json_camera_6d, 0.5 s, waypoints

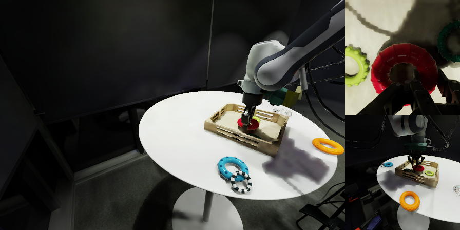R 343 48 646, 6 88 47, -65 39 -65, 29. Camera 403, -4 -88 -48
{"arm": {"position": [0.343, 0.048, 0.646], "rotation": [0.756, 0.269, -0.597, -0.652, 0.395, -0.648], "gripper": 0.029}}

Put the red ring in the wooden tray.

{"arm": {"position": [0.335, 0.056, 0.656], "rotation": [0.768, 0.280, -0.576, -0.639, 0.398, -0.658], "gripper": 0.000}}
